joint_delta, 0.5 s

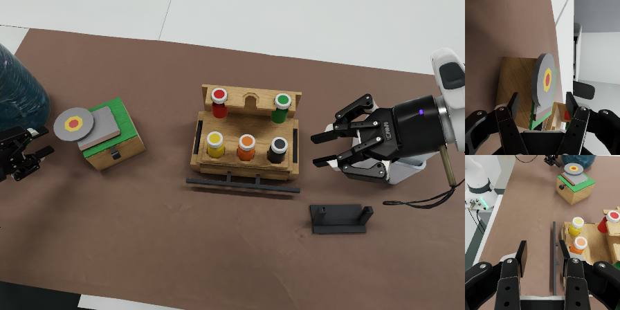R joints -1 -23 14 -129 60 106 -100, 407 -95 350, -7 79 -61, 100 8 -1, 39. L joints -4 -15 35 -158 -95 128 55, 464 509 126, 80 -48 -36, 31 -20 93, 66. Camera 181 24 777, 42 4 -91, 13 -99 1

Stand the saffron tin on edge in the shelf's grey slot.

R500500500500500500500501 L495516503511503493495499
